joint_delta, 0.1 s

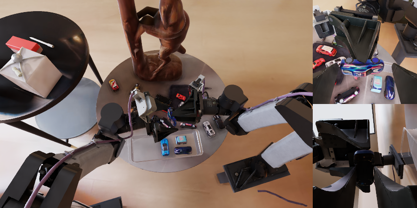R joints 22 96 18 74 -50 94, 234 -51 151, 31 95 -4, -12 0 -99, 27. L joints -36 97 34 62 55 -7, 226 -32 158, -2 -100 0, -99 2 12, 86. Camera 20 75 738, 42 -11 -90, -27 -96 0

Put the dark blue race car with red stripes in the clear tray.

R500500500500500500473 L497501503490486505501
